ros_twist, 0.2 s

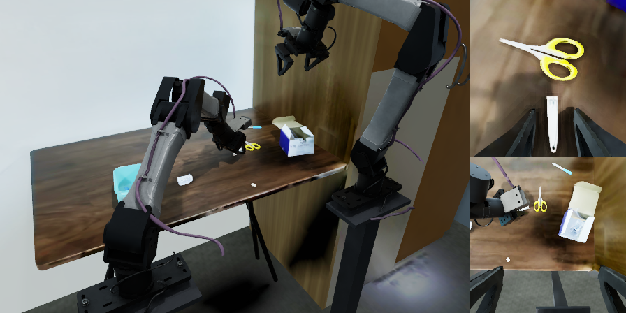R 276 -254 316, 46 -1 -89, 0 -100 1, 90. L 425 -155 17, 21 -60 -77, -95 -33 0, 37. Camera -462 357 549, 76 -43 -48, -49 -87 0

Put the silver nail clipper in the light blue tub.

right_twist: {linear: {x: 0.000, y: 0.000, z: 0.000}, angular: {x: 0.00, y: 0.00, z: 0.00}}
right_gripper: {position: 0.090}
left_twist: {linear: {x: -0.002, y: -0.001, z: -0.007}, angular: {x: 0.00, y: 0.00, z: 0.00}}
left_gripper: {position: 0.037}
